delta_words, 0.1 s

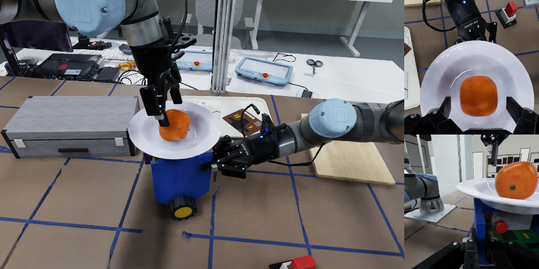R 25 472 436, -95 19 -25, -25 1 97, 13. L -54 366 494, 25 97 -6, -24 0 -97, 88. Camera 642, 3 65 76, 100 -4 0

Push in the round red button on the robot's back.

R close 13 L left 10 up 48 away 1 tipaway 0
